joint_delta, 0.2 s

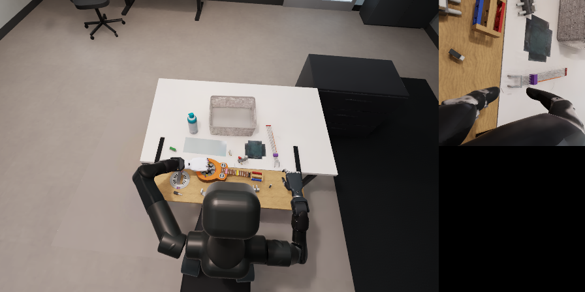R joints -6 -32 -17 -26 -52 -6 29, 427 -313 166, 59 34 -74, 76 10 65, 29, tips -17 93 167, -16 146 178, -33 104 137, -39 104 115, -53 104 115. L joints -81 47 -119 15 37 -14 46, 455 142 88, 2 -19 -98, -6 -98 19, 39, tips 42 104 149, 42 168 146, 50 116 106, 63 116 91, 86 113 82. Camera -88 29 1286, 52 3 -86, 8 -100 2

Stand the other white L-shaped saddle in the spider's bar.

R512470514530501442463503t500501500i500500500 L519554498500537512563505t500500500i500500500l500500500
